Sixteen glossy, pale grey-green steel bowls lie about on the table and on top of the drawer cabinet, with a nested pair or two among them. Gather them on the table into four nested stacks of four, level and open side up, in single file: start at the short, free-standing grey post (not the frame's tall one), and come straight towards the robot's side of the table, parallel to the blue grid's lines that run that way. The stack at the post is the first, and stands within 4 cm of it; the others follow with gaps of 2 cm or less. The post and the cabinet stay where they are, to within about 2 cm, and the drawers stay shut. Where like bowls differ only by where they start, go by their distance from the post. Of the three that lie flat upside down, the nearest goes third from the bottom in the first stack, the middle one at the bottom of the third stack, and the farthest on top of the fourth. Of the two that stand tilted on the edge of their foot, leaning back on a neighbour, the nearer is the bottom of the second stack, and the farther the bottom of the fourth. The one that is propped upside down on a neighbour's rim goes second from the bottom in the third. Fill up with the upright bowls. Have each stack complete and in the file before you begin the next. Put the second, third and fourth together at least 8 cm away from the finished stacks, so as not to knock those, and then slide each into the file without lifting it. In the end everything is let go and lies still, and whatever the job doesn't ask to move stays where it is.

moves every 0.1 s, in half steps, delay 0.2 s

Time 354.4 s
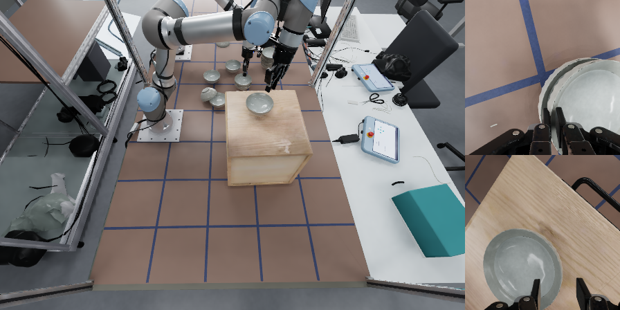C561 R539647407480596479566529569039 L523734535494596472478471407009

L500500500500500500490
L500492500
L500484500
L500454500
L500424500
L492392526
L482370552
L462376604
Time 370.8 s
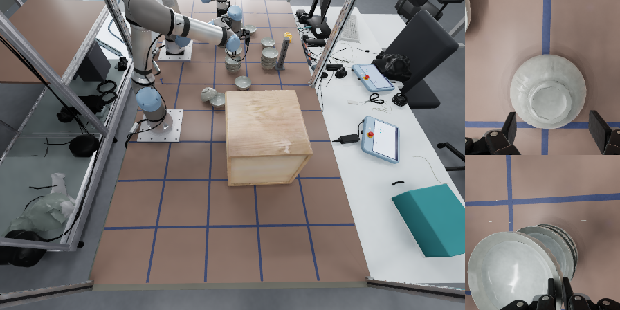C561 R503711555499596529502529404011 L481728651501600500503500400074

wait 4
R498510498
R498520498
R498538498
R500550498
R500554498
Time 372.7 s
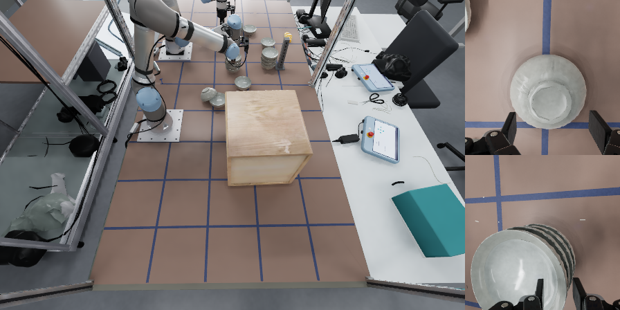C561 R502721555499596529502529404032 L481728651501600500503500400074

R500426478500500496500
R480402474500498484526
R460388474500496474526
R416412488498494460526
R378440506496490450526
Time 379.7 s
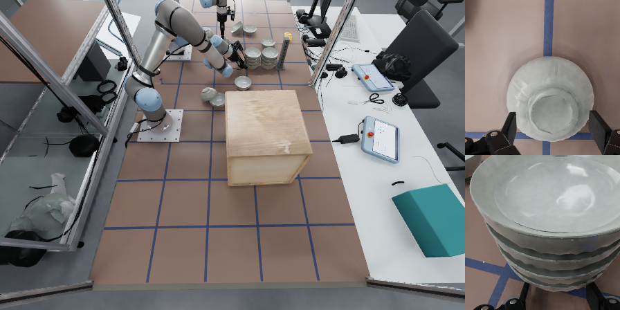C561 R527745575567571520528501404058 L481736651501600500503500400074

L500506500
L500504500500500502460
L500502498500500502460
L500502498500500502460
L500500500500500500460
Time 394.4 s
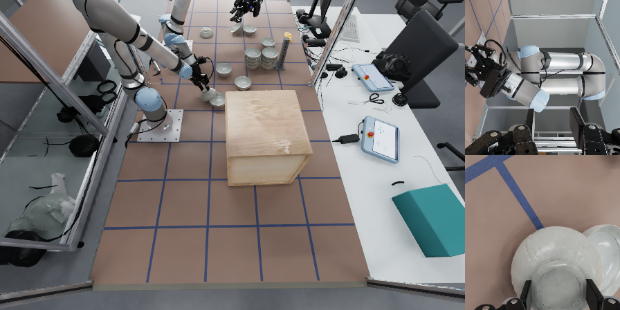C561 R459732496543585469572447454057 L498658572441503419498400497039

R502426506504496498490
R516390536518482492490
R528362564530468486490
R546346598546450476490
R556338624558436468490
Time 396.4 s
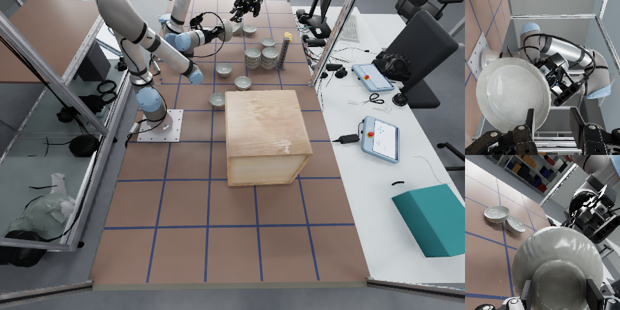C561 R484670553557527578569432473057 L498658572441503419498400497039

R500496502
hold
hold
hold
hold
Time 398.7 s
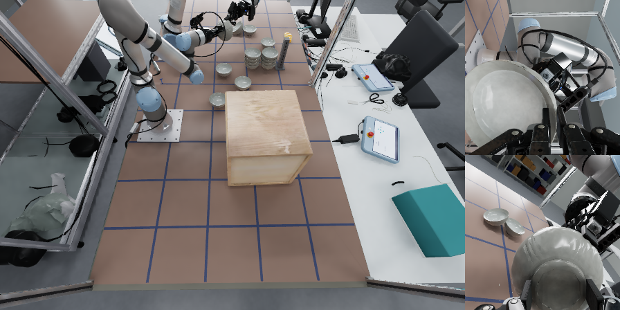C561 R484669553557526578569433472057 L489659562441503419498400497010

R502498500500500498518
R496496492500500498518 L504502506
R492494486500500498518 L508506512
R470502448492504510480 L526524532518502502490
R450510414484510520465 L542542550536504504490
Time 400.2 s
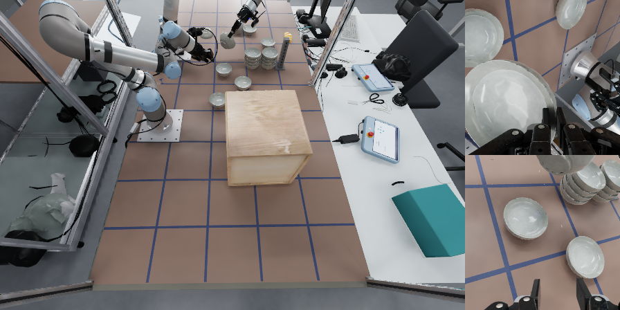C561 R467698511547584527587462467039 L494686560442566452505444417010

R484670380444546540500 L496602446618450466490
R498652414458534528500 L496604448614446458490
R506614446474520516500 L496614450608442450490
R508584468486510508500 L496620454604442444490
R506552482492506504500 L498622464586448446490
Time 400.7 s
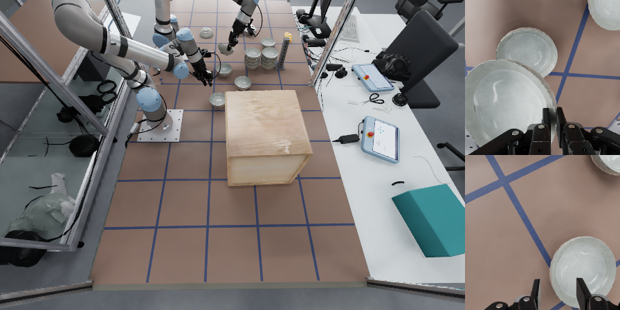C561 R464721493529595492585470456039 L494700552458590487521496402010

R504530490 L498622474570456452490
R502516494 L500598484546470464490
R500508496 L500576492528482478490
R500504498 L500548496516490488490
L500530498508496494490
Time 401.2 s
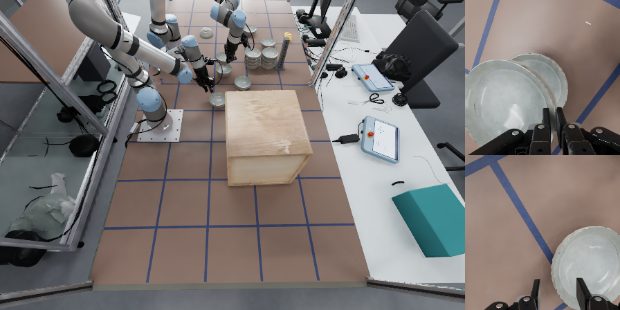C561 R465729490526596486584470454039 L493717547482596521547527416010

L500516500
L498508500
L498504502
hold
hold
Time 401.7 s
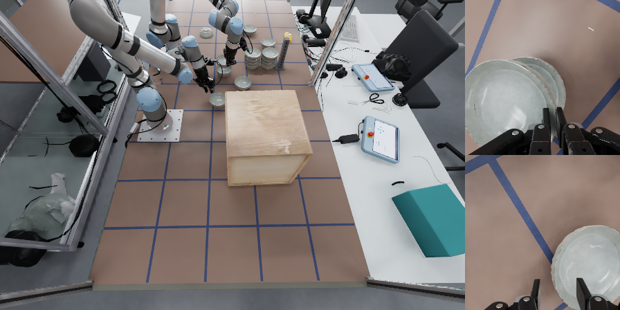C561 R465730490526596486584470454039 L493722547485596525550529419010

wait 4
R504508498 L500510498
R508518496 L498520498
R514532494 L498536498498500502490
R516548490 L498550496
R516552490 L498554496
R514552490 L498552498
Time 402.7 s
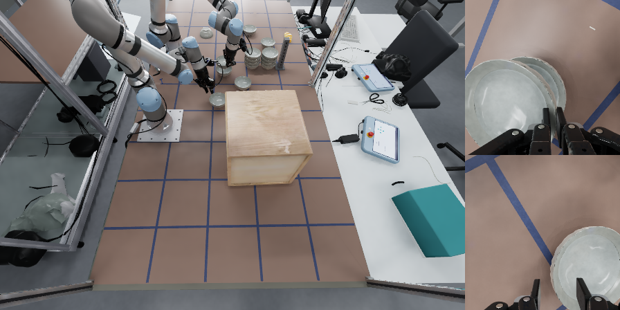C561 R466732489526595486584470454039 L493725547485596525550529419010

R510542492 L498542498
R508534494 L498532500
R504524496 L500522500500500500522
R502516496 L500514500500500500522
R500510498500500500460 L500510500500500500522
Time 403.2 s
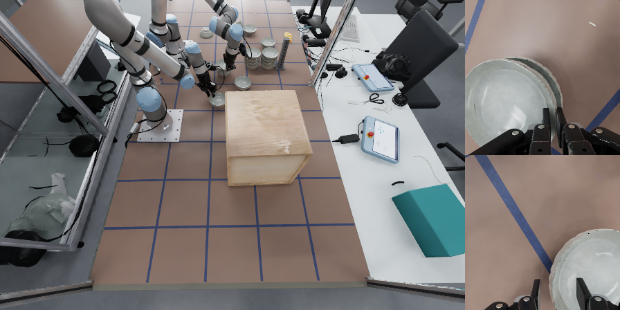C561 R468738488526595486584470454039 L493731547484596525550529419010

R500506498500500500460 L500506500500500500522
R500504498500500500460 L500496498500500500510
L502488496
R498502498500500500475 L508454492500498500508
R498502498500500500489 L514422488498498498508
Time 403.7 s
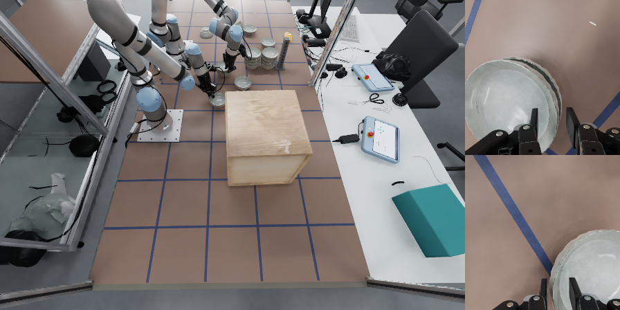C561 R468739488526595486584470454018 L493732547484596525550529419032

R498502500500500502489 L534394512498492492508
R498502500500500502489 L550374538496486488507
R498492500 L574382586494478482500
R498484500 L592392628492472476500
R500450510500496502490 L605416662490468472500
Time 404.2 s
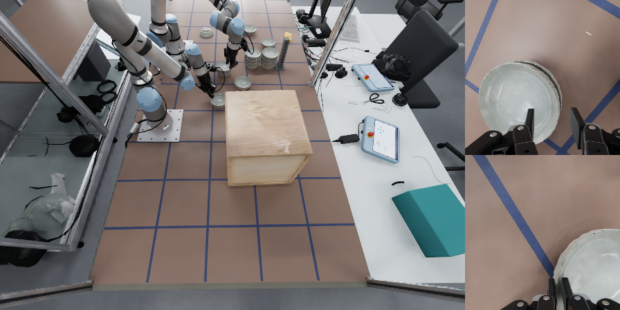C561 R468739488526595486584470454010 L496722548486596523553527420040

R502416520500494500490 L611434682488464470500
R508388566500484500490 L613454696486460468500
R510370608500474500490 L615466702484458466500
R513372652502466500490 L615478706482456466500
R515378684502458500490 L615486708480454466500
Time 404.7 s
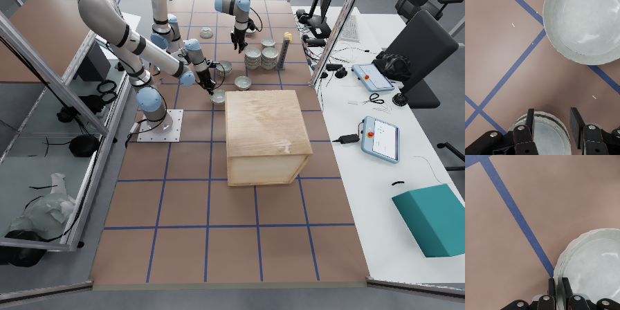C561 R468730492525596487586471458010 L513709574497599516571513431039

R515392708502452500490 L615494708478454468500
R515404722500450500490 L615500710476454468500
R515418732500448500490 L617508708476456470500
R515428738500448498490 L617516708476456472500
R513458730500454498490 L619530706476458474500
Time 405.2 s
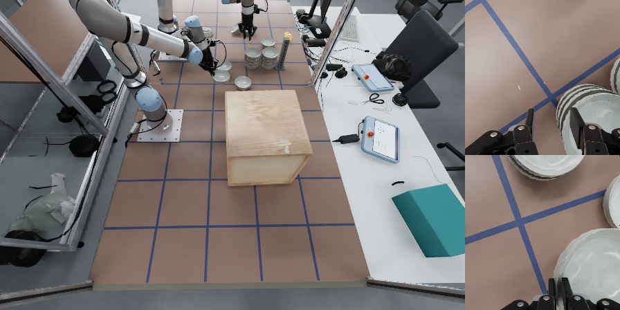C561 R471715517527596493593472476010 L529708602510599506585495447039

R513482720500458498490 L619540702476460474500
R509518670500468498490 L615568682476464478500
R506546622500476498490 L609594662478468480500
R502550576500484498490 L588606616484476486500
R502546542502492498490 L568608578488482490500
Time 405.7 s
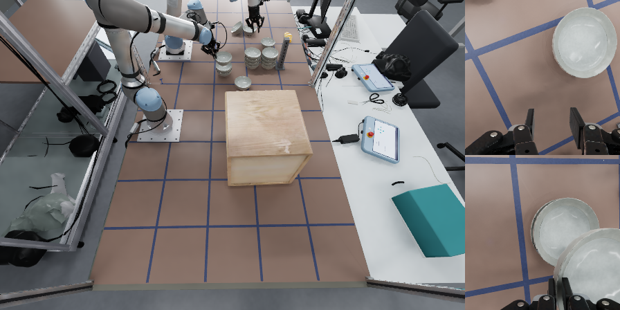C561 R473711551529596499596471499010 L549715634524597497592476470039

R500530524 L546588544492490494500
R500518512 L530566522496494496500
R498510506 L518542510
R498504504 L510522504
L506510500
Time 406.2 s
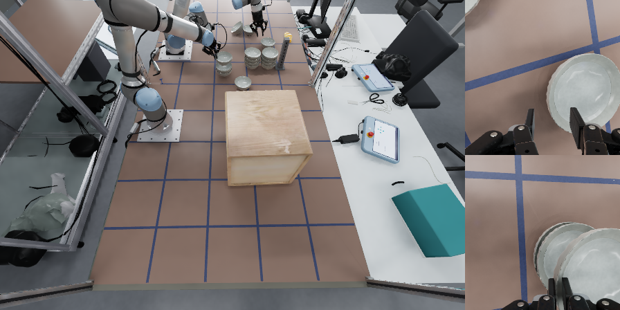C561 R474716556530596501596470502010 L557728643528596494593472478039

L504504500
hold
hold
hold
hold
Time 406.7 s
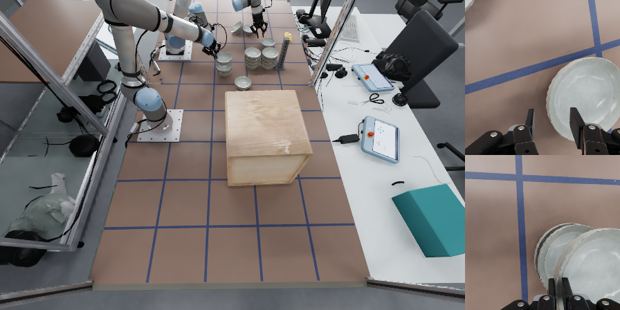C561 R473717557530595501595470502010 L558730643528596494593471478039

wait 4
R500508500 L504508498
R500520500 L508518496
R500534498 L514532494
R500550498500502500490 L518544494
R498552498 L518548494
R500552498 L518548496
R500542498 L514540498
R500534498 L510532498
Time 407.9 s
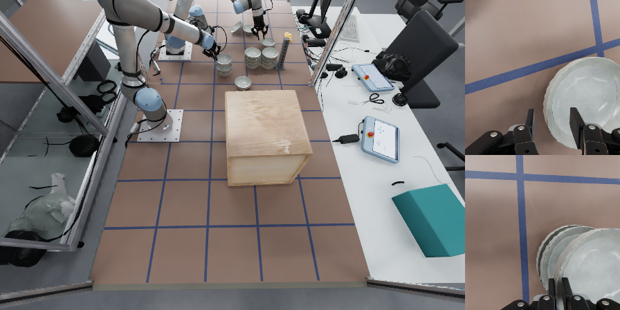C561 R473722557530595501595470502010 L560735642528596493593471478039

R500524498500500500521 L506522500
R498516498500500500521 L504514500
R498510498500500500521 L502508500500500500460
R500506498500500502521 L500502502500500500460
R496498496500500502512 L500500502500500500460
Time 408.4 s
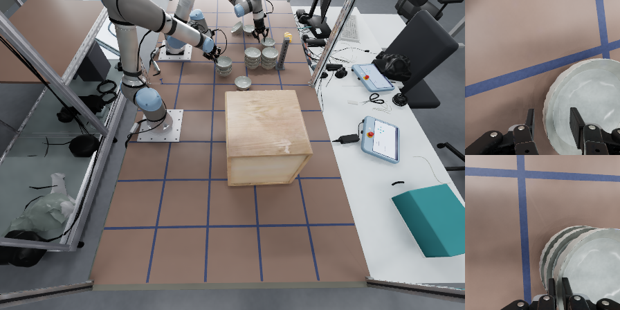C561 R473725557530595501595470501015 L561739642528596493593471478039

R494492496
R488466496502502500500 L500498502500500500478
R480440496504504498500 L500498500500500500489
R460440488522520494526 L500498500500500500489
R442448480538532490526 L500500500500500500489
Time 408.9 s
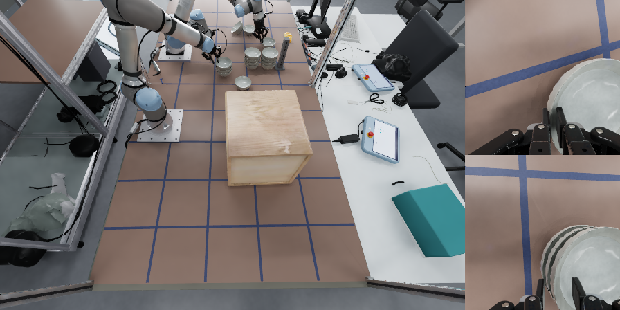C561 R473724557529596501596471501031 L561740642528596493593471478010

R428476468558548488526 L500490500
R422502462572558486526 L500482500
R422522458582564490512 L498440498500504500490
R422536456588566494500 L494400496500510500490
R426542456588562498500 L476356478502520502490
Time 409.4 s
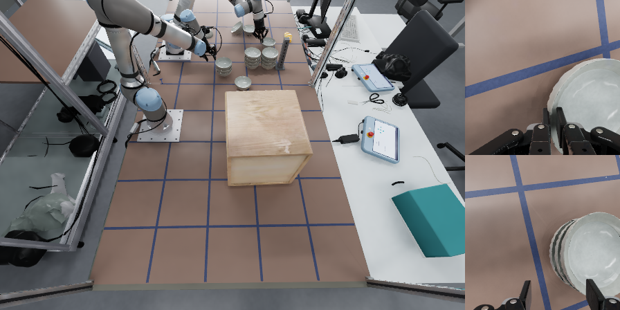C561 R465719554536592516592468477058 L561739642528596493593471478010

R430546456588558502500 L458322460502530502490
R436544460576548504500 L426318430502542504490
R442542462566540506500 L400324404502548504490
R454532468550528506500 L374352378502556504490
R464526474536520506500 L351378361502560504490
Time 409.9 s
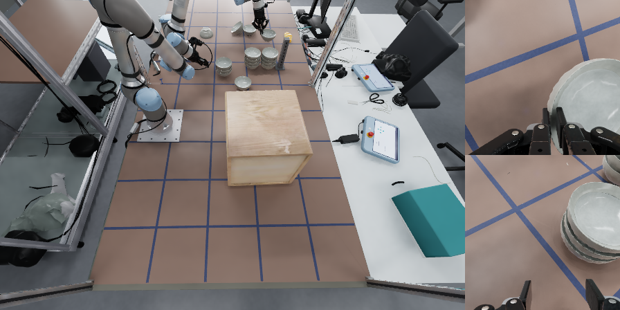C561 R454726548546579541578486439057 L557718638526596491590472468010

R476516482522512504500 L337410347500564502490
R486510490512506502500 L327434339500566502490
R492506494506504502500 L323456335500566502490
R496504496 L319472333498566502490
L317484331498566500490
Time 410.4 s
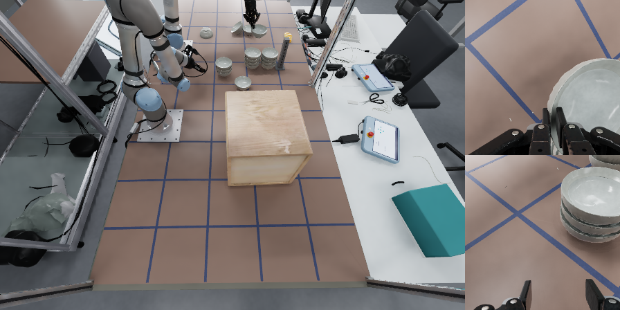C561 R449729545549571550571500430057 L533699616520597484575474438010

L317492331496566500490
L317502331496564498490
L317510331496560498490
L321528337496556498490
L325544343496550496490
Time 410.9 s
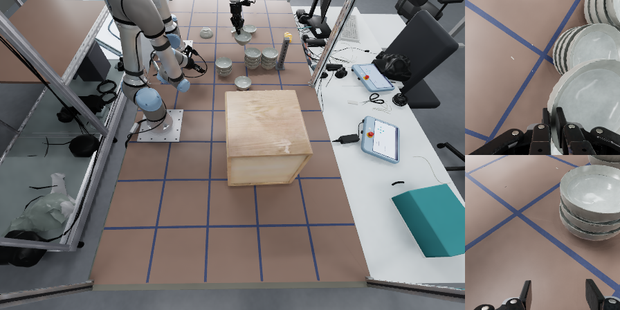C561 R449730544549571550571500430057 L509697593514596478553474419010

L362564377496540498490
L398580408496530498490
L436572442498520498490
L462562466498512498490
L480540482498506500490
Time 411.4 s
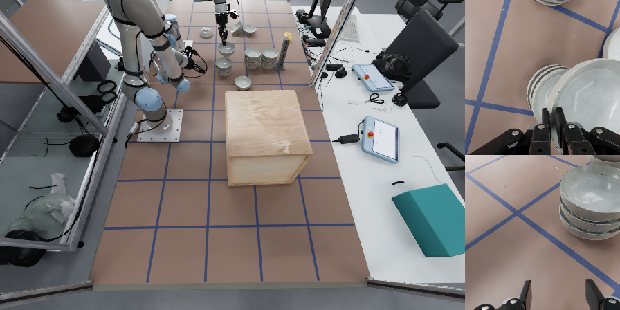C561 R449730544549571550571500430057 L485706571509596473530471409010

L490526490
L494514494
L496508496
L498504498
hold
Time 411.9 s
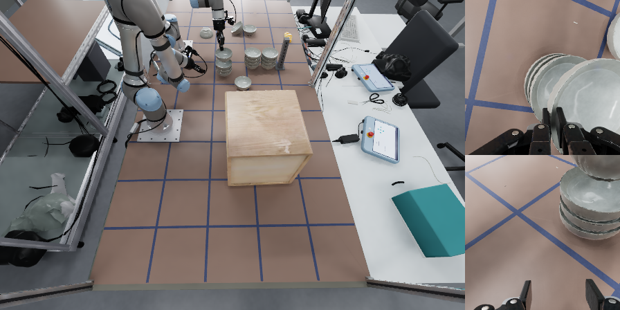C561 R449730544549571550571500430057 L483710569509596472528471409010

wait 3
R514502498 L500512500
R528504496 L498522500502500498490
R570512490 L498538502
R606522486 L498552502
R630548492 L500554502
R642570497 L500554502
